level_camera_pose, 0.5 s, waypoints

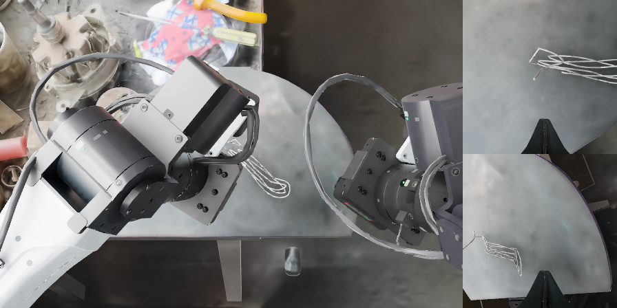R 113 634 217, -41 82 40, 76 55 -35, 0. L -41 634 233, 22 92 33, 84 0 -54, 0. Camera 897, -2 93 37, 100 2 0
R528658304459582540576555465000 L490659308522592533584500446000

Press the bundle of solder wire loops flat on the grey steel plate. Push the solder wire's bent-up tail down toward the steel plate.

R522658302452578541566563458000 L498656308526590536582499443000
